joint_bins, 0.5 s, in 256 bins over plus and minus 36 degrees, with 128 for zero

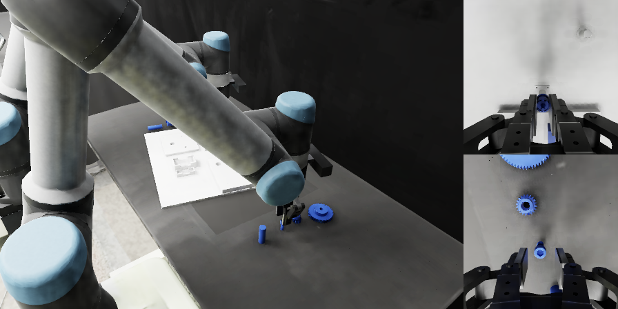R joints -199 -76 124 -138 -90 -1, 484 -280 56, 0 0 -100, -31 -95 0, 27. L joints -202 -63 104 -132 -90 -4, 597 154 53, 1 0 -100, -31 -95 0, 12. Camera 19 -702 660, 49 66 -57, 81 -59 0

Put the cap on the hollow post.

128 128 128 128 128 128 80 128 129 129 126 128 128 0
